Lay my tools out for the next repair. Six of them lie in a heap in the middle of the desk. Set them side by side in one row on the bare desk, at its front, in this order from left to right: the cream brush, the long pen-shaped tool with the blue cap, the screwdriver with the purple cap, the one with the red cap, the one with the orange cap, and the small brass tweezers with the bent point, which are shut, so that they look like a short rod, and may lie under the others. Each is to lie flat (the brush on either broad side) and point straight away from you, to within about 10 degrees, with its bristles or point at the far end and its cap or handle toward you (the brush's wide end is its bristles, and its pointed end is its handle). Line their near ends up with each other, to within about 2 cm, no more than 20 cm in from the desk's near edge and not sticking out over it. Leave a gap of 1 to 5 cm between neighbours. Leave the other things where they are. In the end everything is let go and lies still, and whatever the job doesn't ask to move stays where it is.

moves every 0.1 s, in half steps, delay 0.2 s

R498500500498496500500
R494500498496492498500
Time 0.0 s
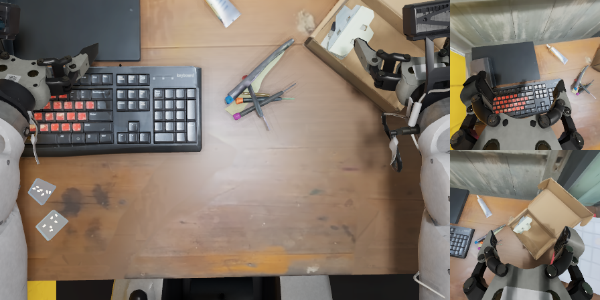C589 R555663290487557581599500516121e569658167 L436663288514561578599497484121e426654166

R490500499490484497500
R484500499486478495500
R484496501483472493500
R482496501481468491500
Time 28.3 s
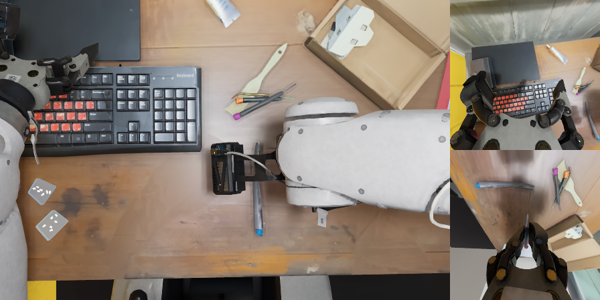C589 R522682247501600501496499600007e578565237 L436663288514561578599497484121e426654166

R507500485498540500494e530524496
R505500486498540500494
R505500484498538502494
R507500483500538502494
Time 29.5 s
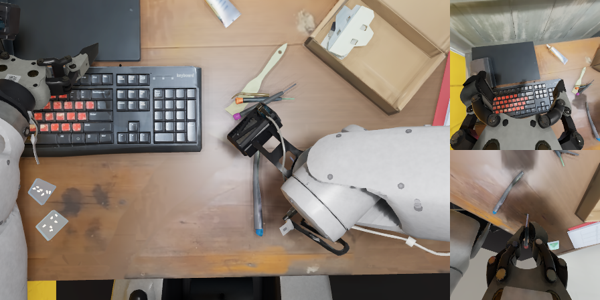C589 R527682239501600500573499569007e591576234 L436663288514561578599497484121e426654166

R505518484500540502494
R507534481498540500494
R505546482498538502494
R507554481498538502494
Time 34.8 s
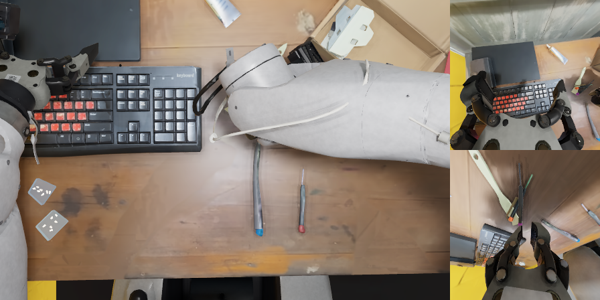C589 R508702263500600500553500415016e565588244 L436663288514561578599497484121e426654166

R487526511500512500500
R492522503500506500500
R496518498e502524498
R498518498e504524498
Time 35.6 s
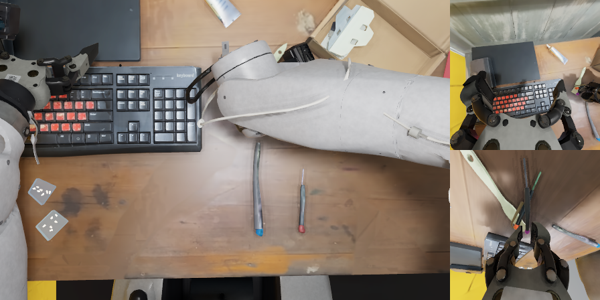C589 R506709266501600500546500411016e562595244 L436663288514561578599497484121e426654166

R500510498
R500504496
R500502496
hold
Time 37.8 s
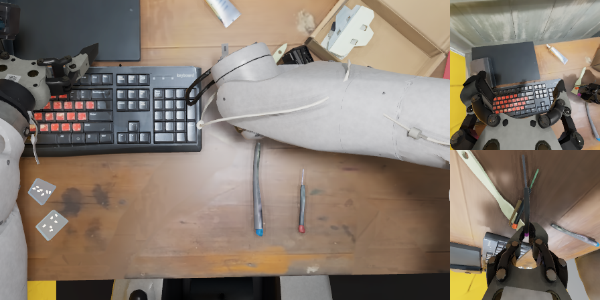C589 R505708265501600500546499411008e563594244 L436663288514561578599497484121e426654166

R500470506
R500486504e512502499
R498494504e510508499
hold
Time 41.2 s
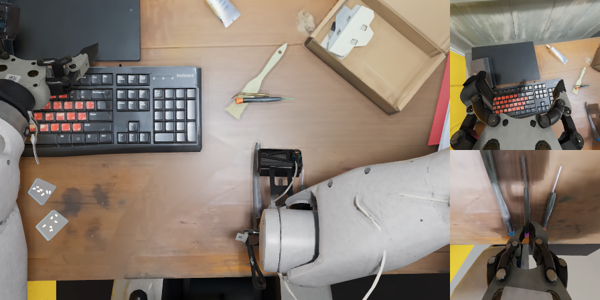C589 R520710218500600497600500499008e568588244 L436663288514561578599497484121e426654166

R502510498500500500514
R502504498500500500510
R500500498500500500507
hold
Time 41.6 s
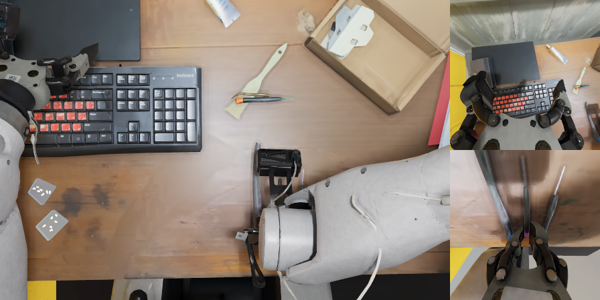C589 R520712218500600497600500499013e567590244 L436663288514561578599497484121e426654166

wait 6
R502492500
R502484500
R500466506
R499452510502504500500
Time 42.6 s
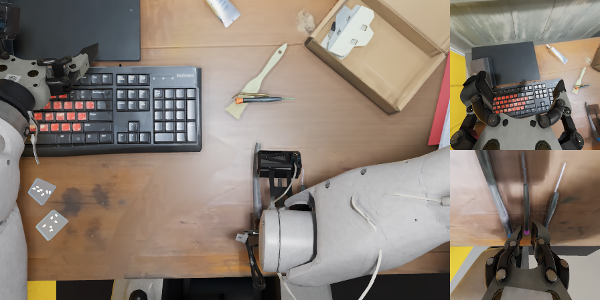C589 R521711217500600497600500499017e567589244 L436663288514561578599497484121e426654166

R496458522502514502500
R497470534502524502500
R498484548502534500500
R497494558502538500500
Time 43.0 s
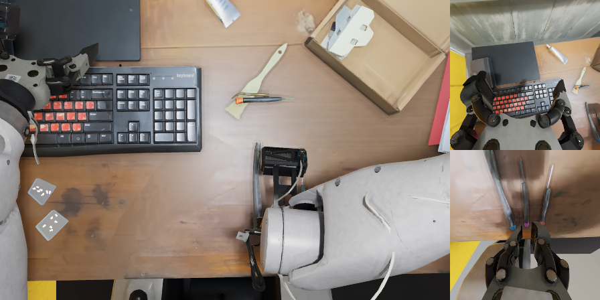C589 R521704219500600497600499493017e570584243 L436663288514561578599497484121e426654166

R495498563502542502500
R497498560502542502500
R497500558502542500500
R497500558502542500500
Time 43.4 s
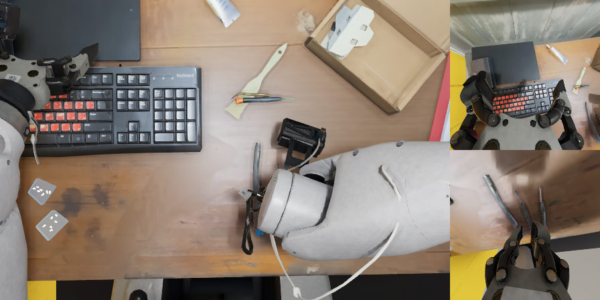C589 R520703227500600497595499470017e574583242 L436663288514561578599497484121e426654166

R497500558502542500500
R499500558502542500500
R499500558502542500500
R499500558502540500500
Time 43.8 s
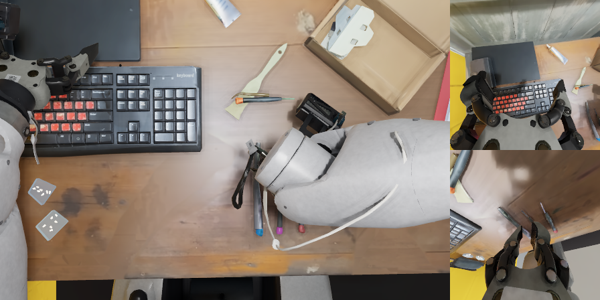C589 R520703239500600498580499440017e577584242 L436663288514561578599497484121e426654166

R497498558502540500500
R497498558502542500500
R497500558502542500500e508520497
R499500558502540500500e506522498
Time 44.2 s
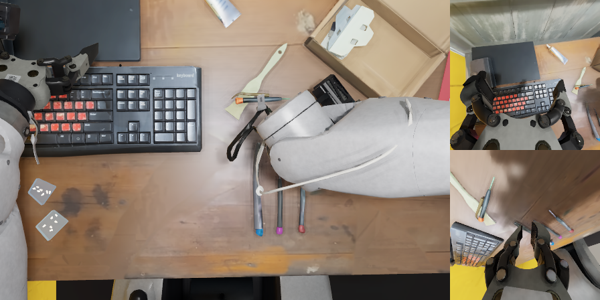C589 R520703250500600498559499420017e577586242 L436663288514561578599497484121e426654166

R498500556502542502500
R499500558502542500500
R498500556500540500500
R496500554502538500500
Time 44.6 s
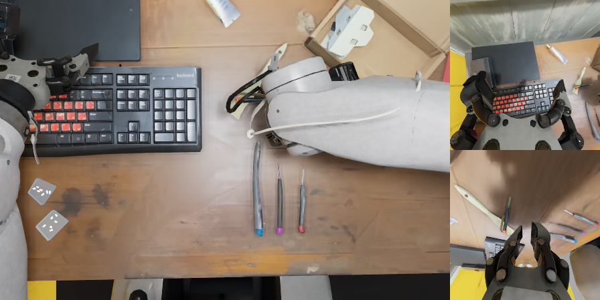C589 R519703261500600499533499406017e577589242 L436663288514561578599497484121e426654166

R497504542502530500500e506538496
R496506530500522500500e509544493
R497522514498514502500
R500530506
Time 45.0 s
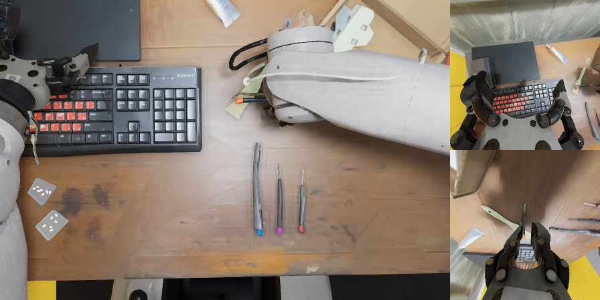C589 R519703270501600500511500401017e576593242 L436663288514561578599497484121e426654166

R500522502
R500518500e507532493
R500518502e509536491
R500520498
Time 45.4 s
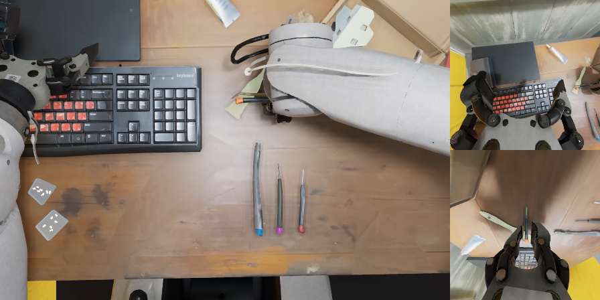C589 R519707271501600500507500400017e576599241 L436663288514561578599497484121e426654166

R502516500
R500514502
R500508502
R500510502e506518494
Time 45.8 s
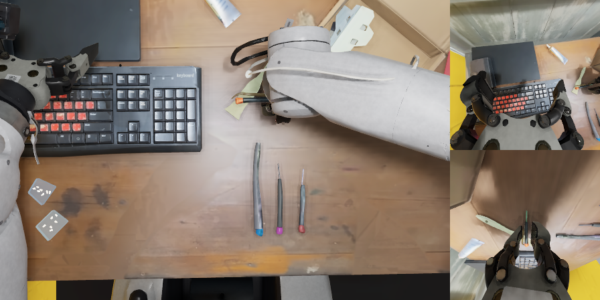C589 R519710271500600500506500400017e577603240 L436663288514561578599497484121e426654166

R502512502e506522494
R502510500
R502504502
R502500504
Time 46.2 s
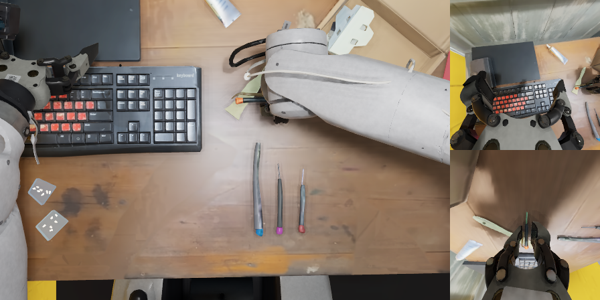C589 R519712271500600500507500400017e577606239 L436663288514561578599497484121e426654166

hold
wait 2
R502500502500500500484
R500500502500500500484
R500500502500500500493
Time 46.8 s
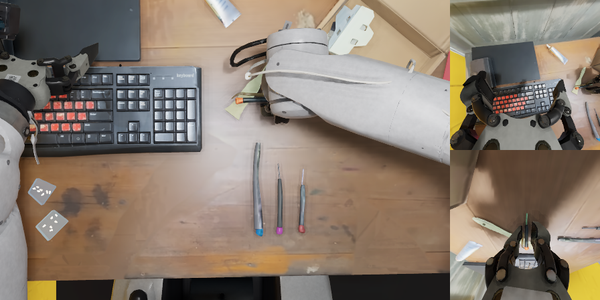C589 R519713271500600500506500400012e577607239 L436663288514561578599497484121e426654166

R500500500500500500494
R500500500500500500494
R500500500500500500494
R500498500
R500496500
R500490500
R500484500
R498470502
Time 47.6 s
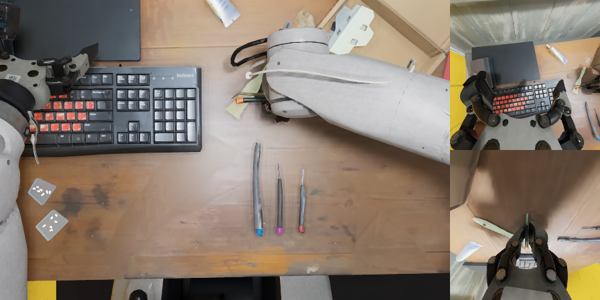C589 R519712271501600499506499400007e577606239 L436663288514561578599497484121e426654166

R500460502
R498454504e524494494
R500454504e523498492
R498468500
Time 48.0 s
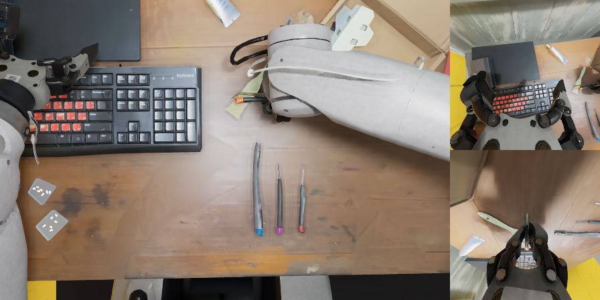C589 R519707271501600499506499400007e579604239 L436663288514561578599497484121e426654166

R500480498
R500490502
R500494502
hold
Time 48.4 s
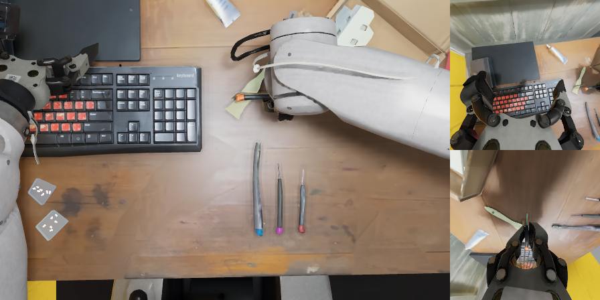C589 R519701271500600499506499400007e582603238 L436663288514561578599497484121e426654166

hold
R502498496500496500494
R503498492500490500494
R511500481502480498494
R518500472502472498494
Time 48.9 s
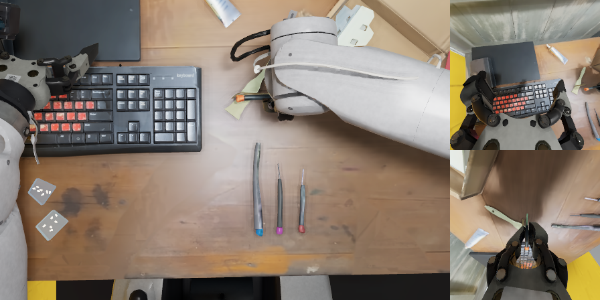C589 R519701271500600499508499400007e583603238 L436663288514561578599497484121e426654166

R521500462500464498494
R523500462500462498494e529500486
R523500460500462496494e529502486
R523502456500462498494
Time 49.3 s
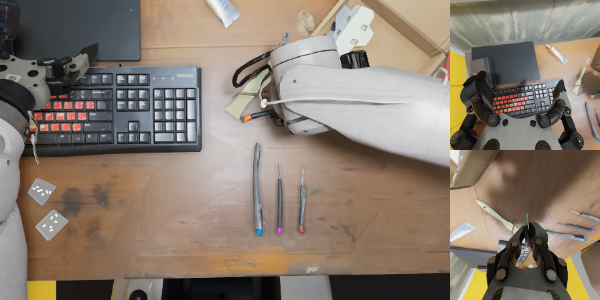C589 R522701265502600501530500405007e586602237 L436663288514561578599497484121e426654166

R521502456500460498494
R525500458500462498494
R523498460502462498494
R523500458502462498494
